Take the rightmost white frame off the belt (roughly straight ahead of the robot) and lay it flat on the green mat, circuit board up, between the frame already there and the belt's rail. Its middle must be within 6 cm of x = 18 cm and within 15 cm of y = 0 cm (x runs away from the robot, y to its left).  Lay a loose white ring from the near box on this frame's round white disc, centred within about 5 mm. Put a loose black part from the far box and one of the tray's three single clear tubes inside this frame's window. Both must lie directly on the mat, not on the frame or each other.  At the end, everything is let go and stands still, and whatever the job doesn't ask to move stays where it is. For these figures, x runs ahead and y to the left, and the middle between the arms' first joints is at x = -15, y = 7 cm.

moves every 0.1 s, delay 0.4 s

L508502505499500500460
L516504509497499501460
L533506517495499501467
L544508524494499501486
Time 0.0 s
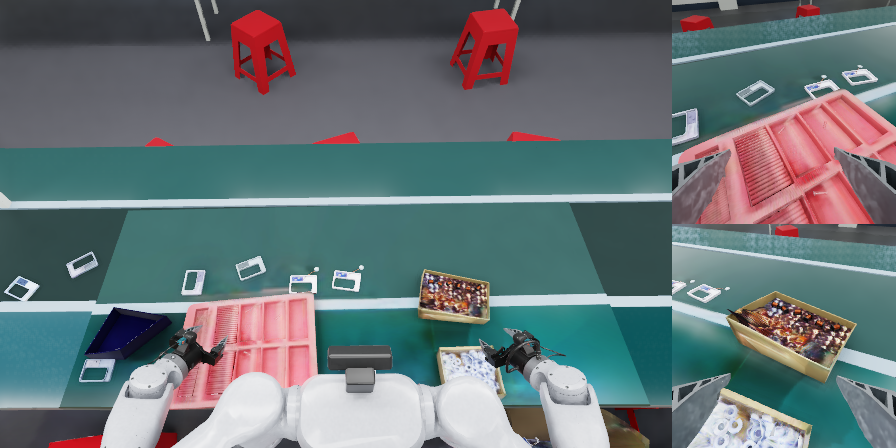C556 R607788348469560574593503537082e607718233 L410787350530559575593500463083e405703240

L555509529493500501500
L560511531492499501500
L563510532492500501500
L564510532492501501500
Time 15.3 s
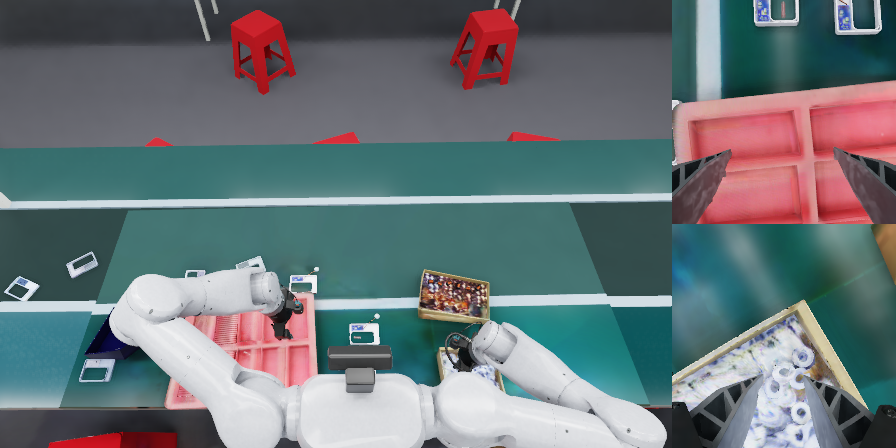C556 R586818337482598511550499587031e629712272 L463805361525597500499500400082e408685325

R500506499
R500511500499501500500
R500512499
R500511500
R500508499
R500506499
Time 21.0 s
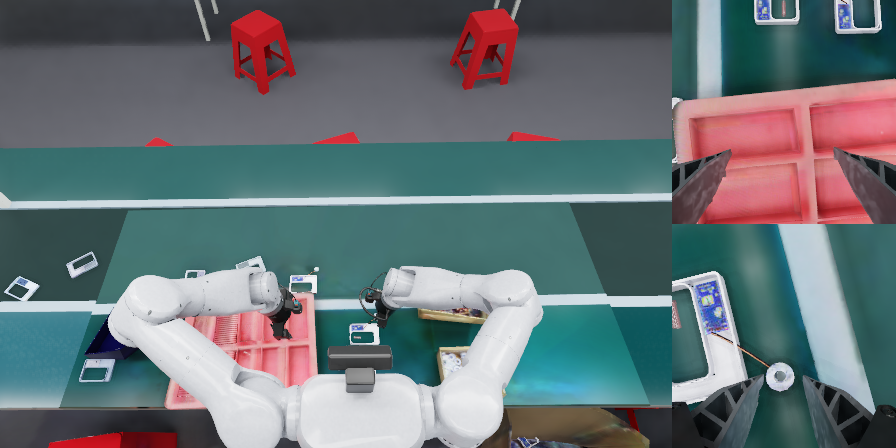C556 R531828378480598505526500597030e599718343 L462805361525597500499500400082e408685325

R529450522501497500493e512458487
R546470533502497499500e509466488
R556487540503496498500
R560497538501496498500
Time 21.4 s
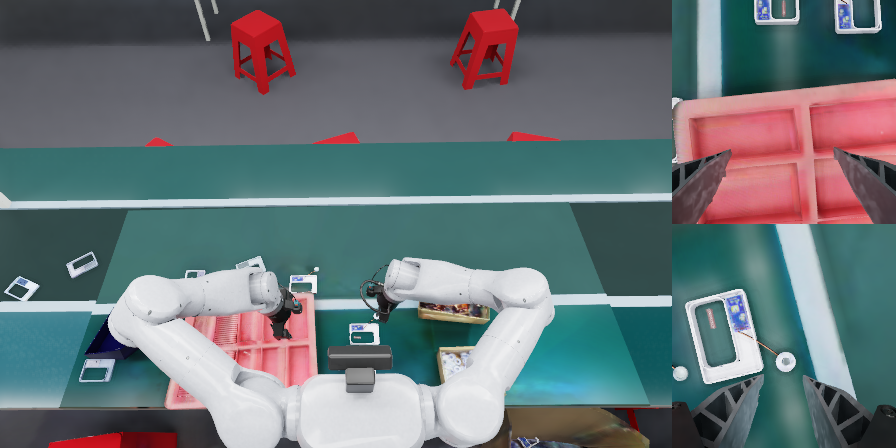C556 R531816377480598504526501597030e602712341 L462805361525597500499500400082e408685325

R559498537501496498500
R556500536501496498500
R552501534501496498500
R537514523500497498500
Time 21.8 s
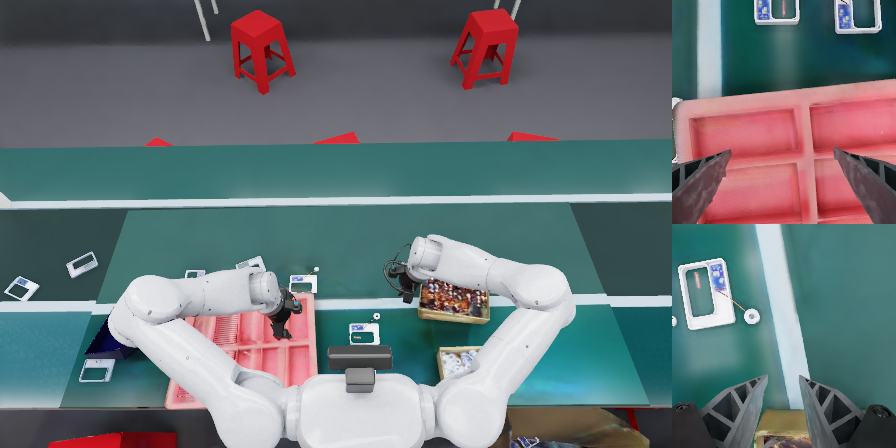C556 R550803388480598503518501598024e606700336 L462805361525597500499500400082e408685325

R524525514500497499500
R510525504
R504519500
R499510499
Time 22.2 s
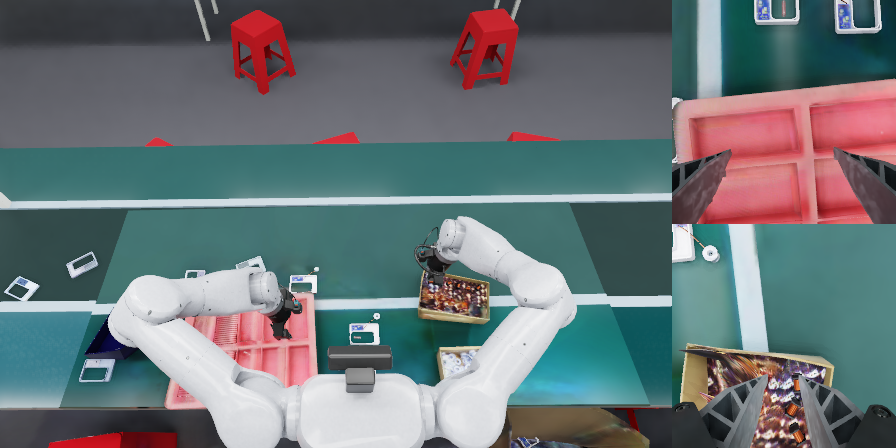C556 R572804402481598503511499599024e605700337 L462805361525597500499500400082e408685325

R499504500
hold
hold
hold
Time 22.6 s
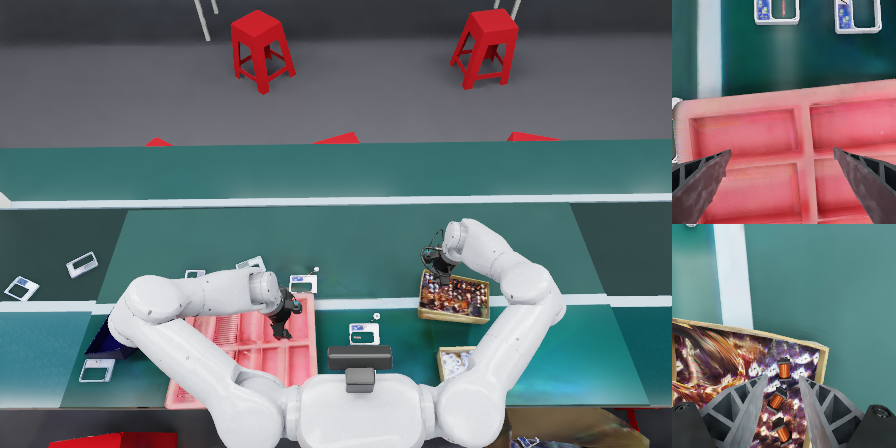C556 R576812404482598502509500600024e603705340 L462805361525597500499500400082e408685325

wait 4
R501504500500495499500
R502509500500492499500
R503511498499494499500
R503511498499496500500
R502509499
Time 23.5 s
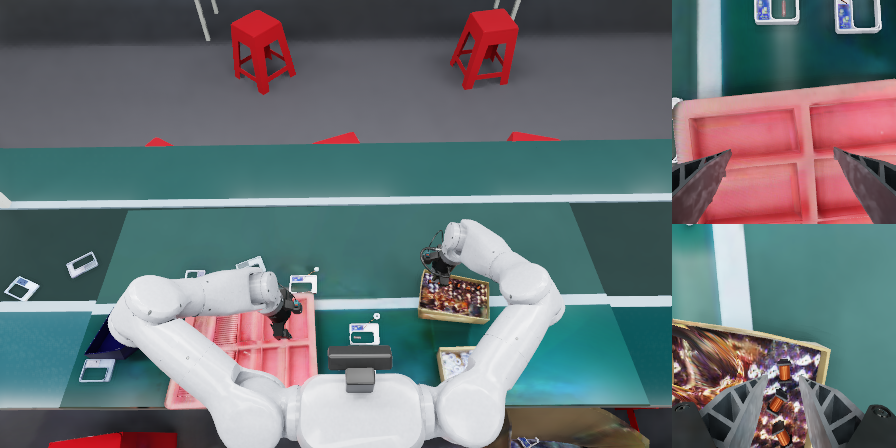C556 R576812404482598502507499600024e602706340 L462805361525597500499500400082e408685325

R502509498
R501507498
R501505499
R501503500500500499477
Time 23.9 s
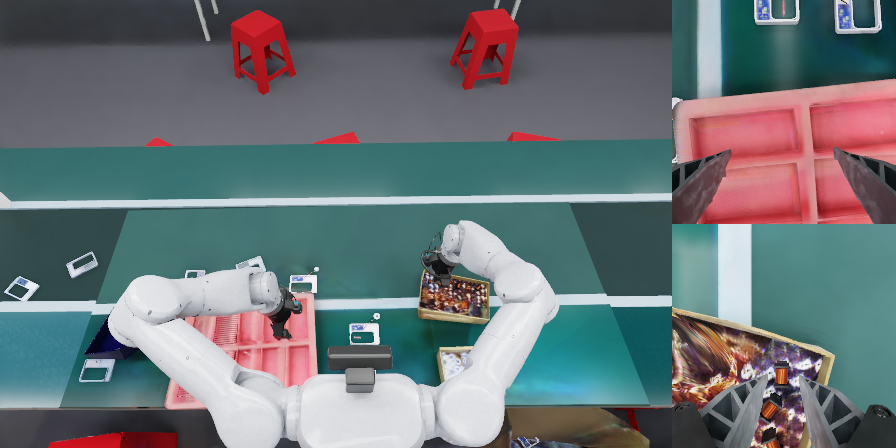C556 R576815404482598501500499600024e601708342 L462805361525597500499500400082e408685325

R501502500500500499477
R501501500500500500489
R501501500500501500489
R501500500500501500489
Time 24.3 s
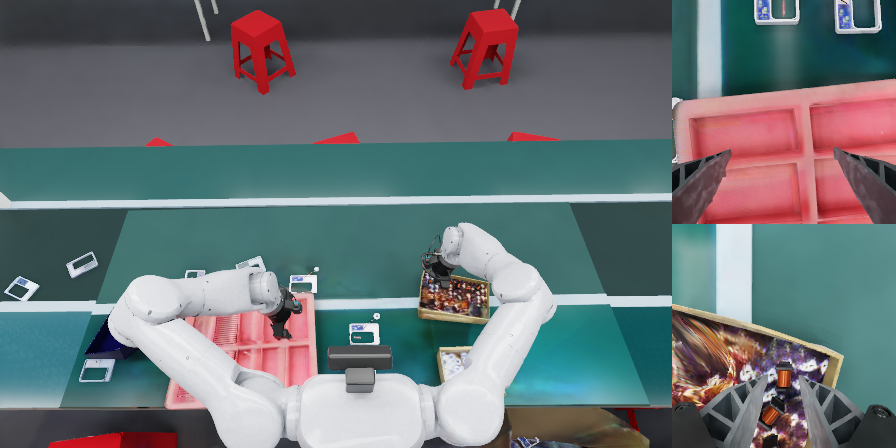C556 R577818404482598500499500600018e600709342 L462805361525597500499500400082e408685325

hold
hold
hold
hold
R500490499
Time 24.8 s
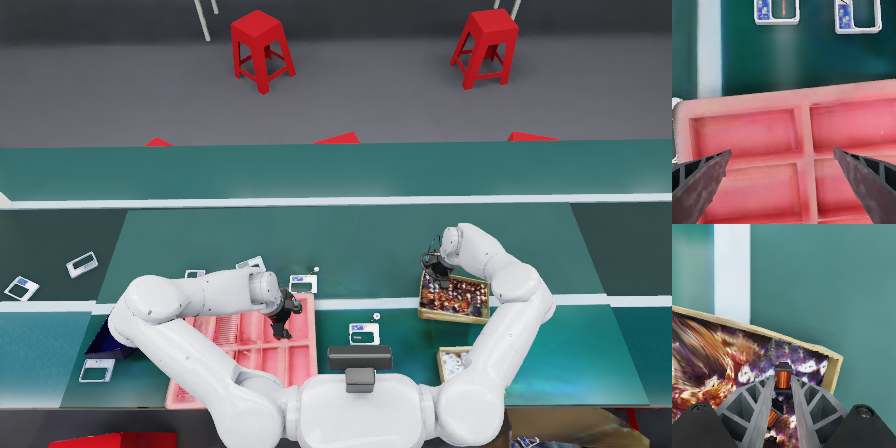C556 R577819404482598500500500600012e600709342 L462805361525597500499500400082e408685325

R500480499
R491465493
R483456486
R465468472
R454485462
R446495454
R446496455
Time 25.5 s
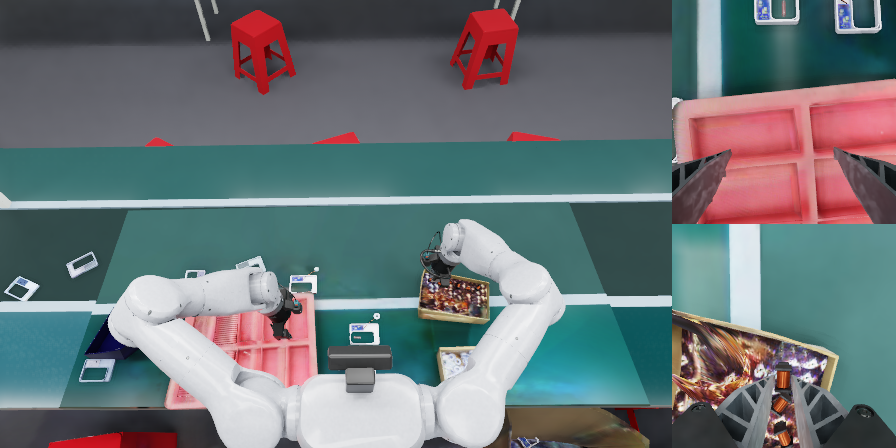C556 R574809401483598500501500600012e603704340 L462805361525597500499500400082e408685325

R446497454
R447498454
R446501453
R446504451
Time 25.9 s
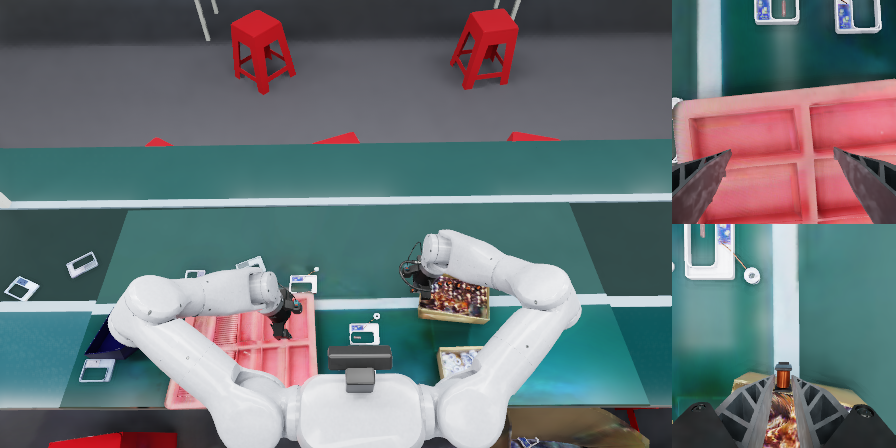C556 R556804387483599501501499600012e606697336 L462805361525597500499500400082e408685325

R456522459
R466539467
R483545479
R494543489e481520513
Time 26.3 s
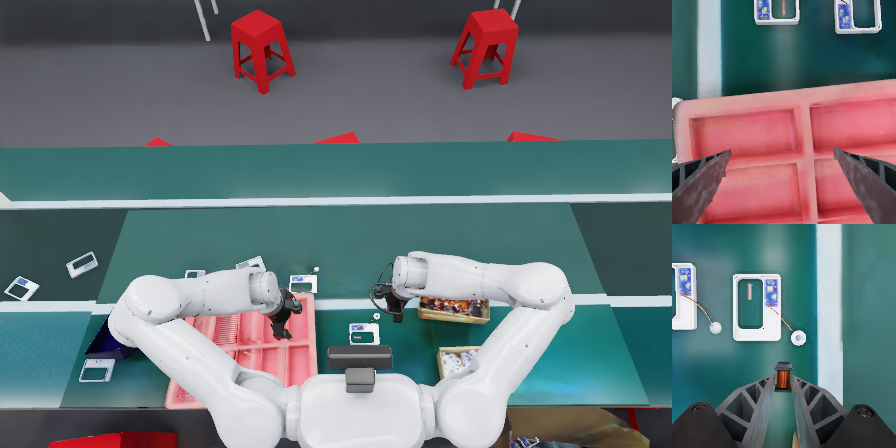C556 R534803370483598502502498600012e604699338 L462805361525597500499500400082e408685325

R500531497e485510509
R501520498
R499510499
R500505499
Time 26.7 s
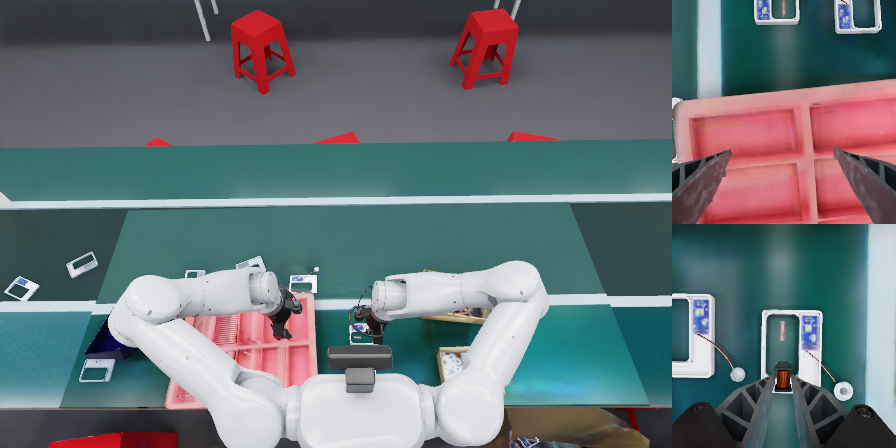C556 R522817360482598501500499600012e598709344 L462805361525597500499500400082e408685325

hold
hold
hold
hold
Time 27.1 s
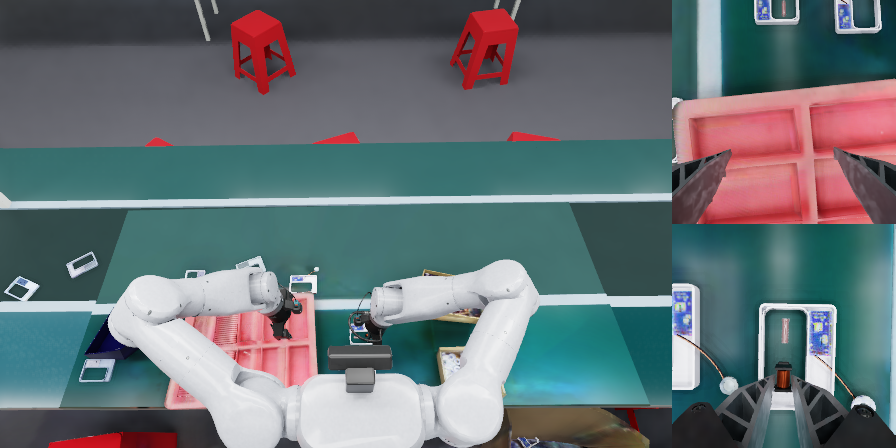C556 R522824359482598500500500600012e594712346 L462805361525597500499500400082e408685325

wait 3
R500504500
R500508500
R500509499
R500508500
R500506500
R500505500e494499503
R500503500500500499514e494497503
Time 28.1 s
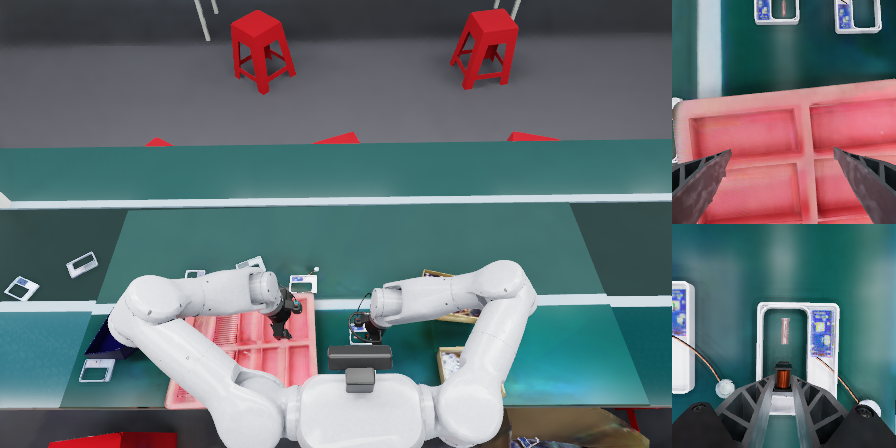C556 R522826360482598500500500600012e593713347 L462805361525597500499500400082e408685325

R500501501500500499508
R500501501500500500505
hold
hold
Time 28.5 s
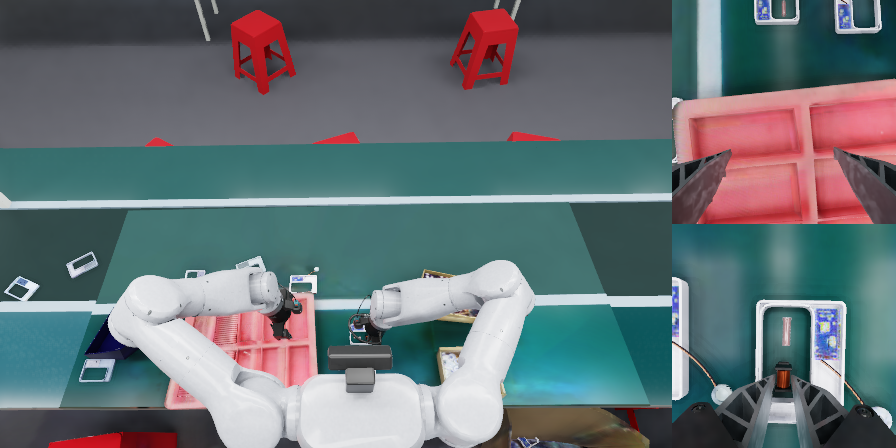C556 R522828359482598500500500600013e592714347 L462805361525597500499500400082e408685325

hold
R501491500
R502482500
R510467502501500500540
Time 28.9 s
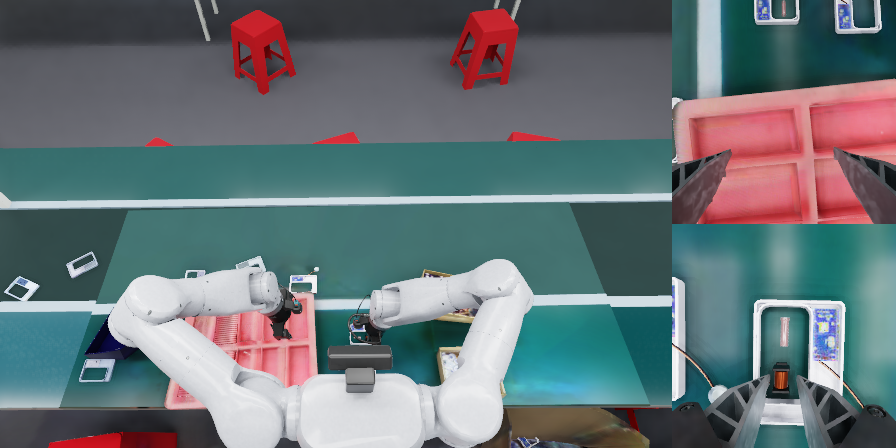C556 R522829360482598500500500600020e592713348 L462805361525597500499500400082e408685325

R518457503501500500540
R532459505501501500540
R541465506501501500529
R539473505501501501517
R532478505502501501506
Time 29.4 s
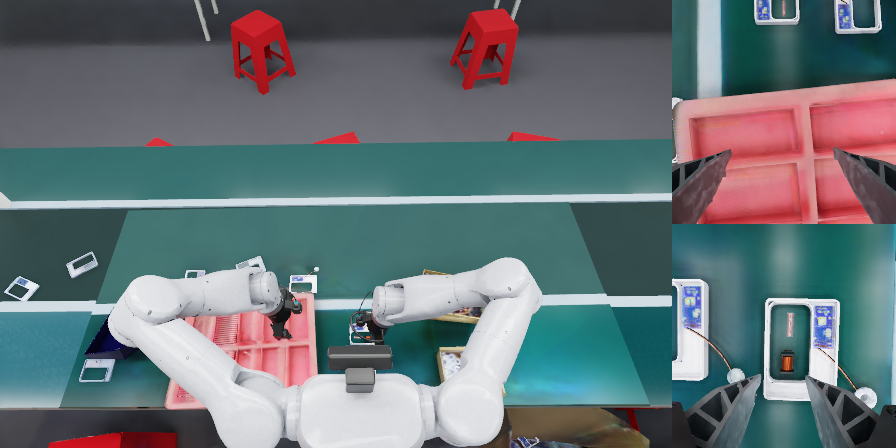C556 R524822359483598499500501600034e594709346 L462805361525597500499500400082e408685325

R522485503
R513490503
R506495502
R501497501
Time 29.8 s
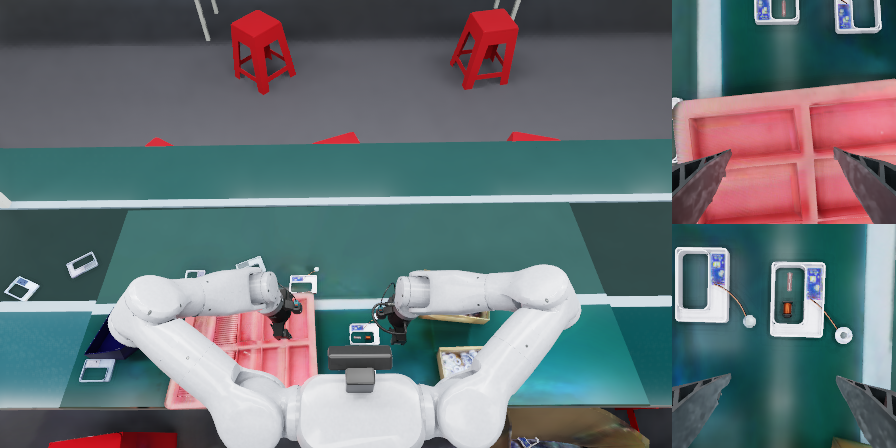C556 R538809359483599499499501600081e606698335 L462805361525597500499500400082e408685325

hold
hold
hold
hold
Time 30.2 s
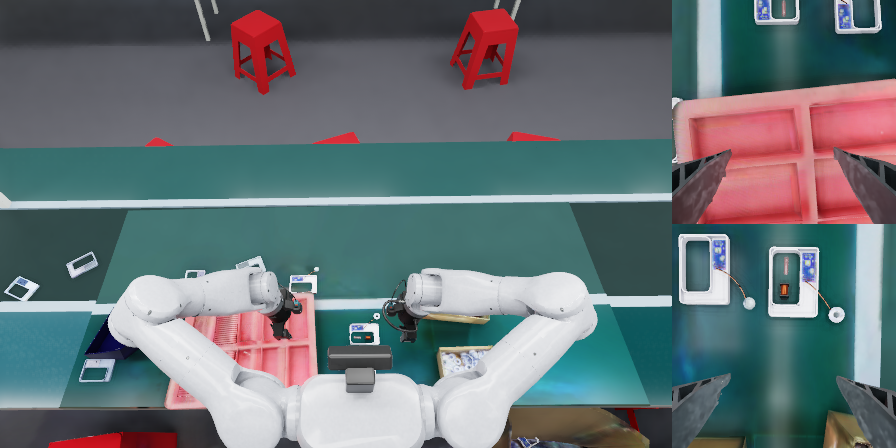C556 R545805360483599500500500600082e611695330 L462805361525597500499500400082e408685325

hold
hold
hold
hold
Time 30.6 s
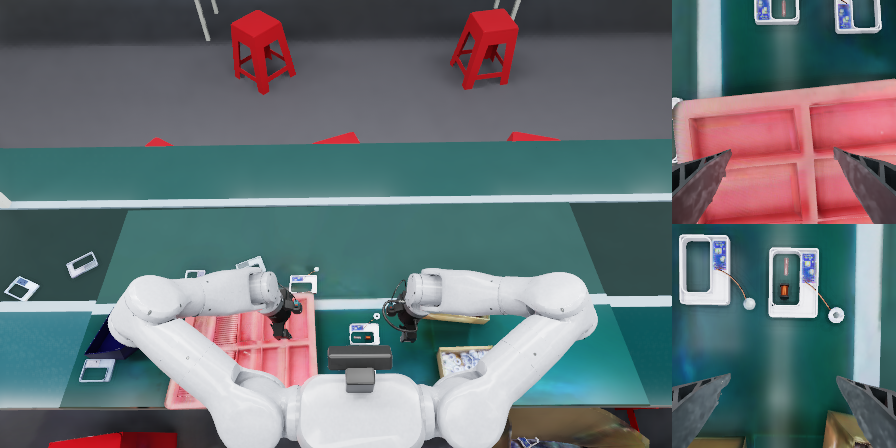C556 R545805360483599500500500600082e611695329 L462805361525597500499500400082e408685325

hold
hold
hold
hold
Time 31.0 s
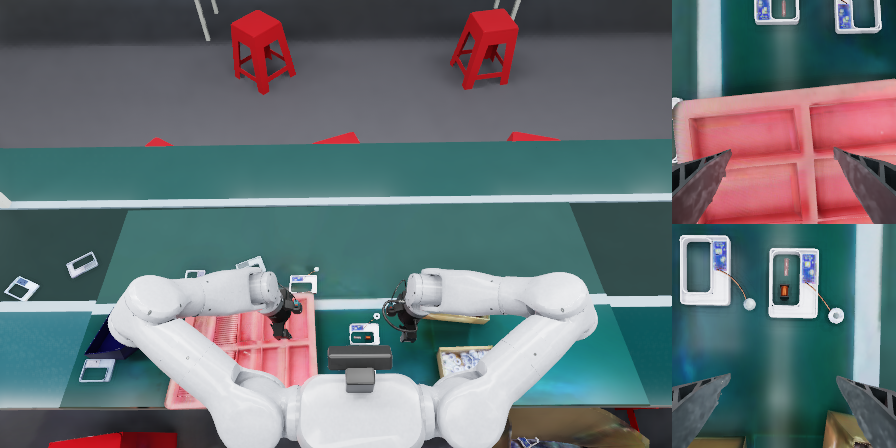C556 R545804360483598500500500600082e611695329 L462805361525597500499500400082e408685325

hold
hold
hold
hold
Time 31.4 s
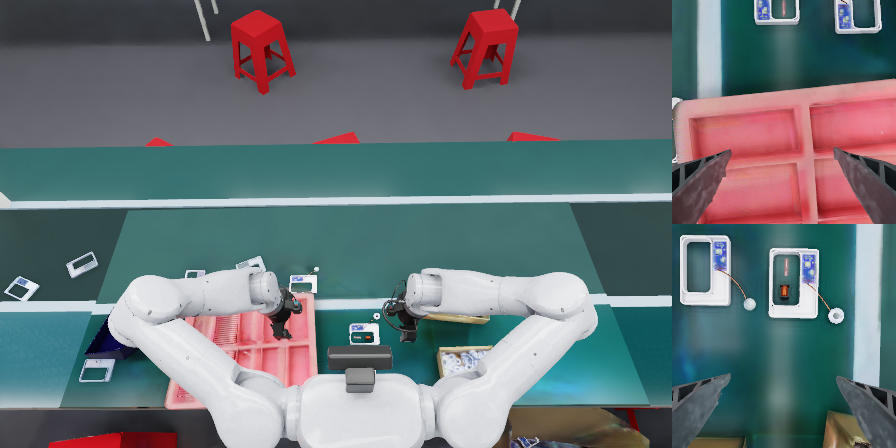C556 R545804360483598500500500600082e611695329 L462805361525597500499500400082e408685325

done
